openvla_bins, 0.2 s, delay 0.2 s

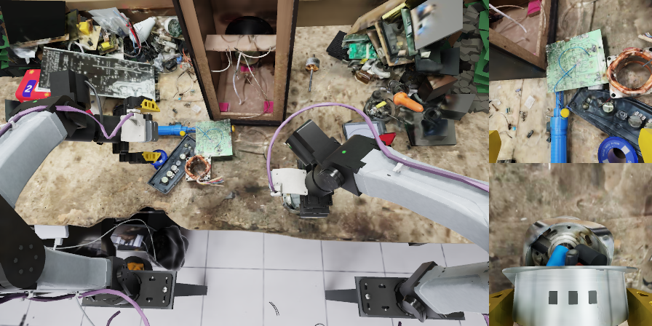R 140 67 677, -12 30 94, 0 -95 31, 71. L -208 -72 678, 70 -1 71, 2 100 0, 92. Camera 726, -7 -41 -91

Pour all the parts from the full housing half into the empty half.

122 126 127 117 152 128 165 128 128 128 128 128 128 254
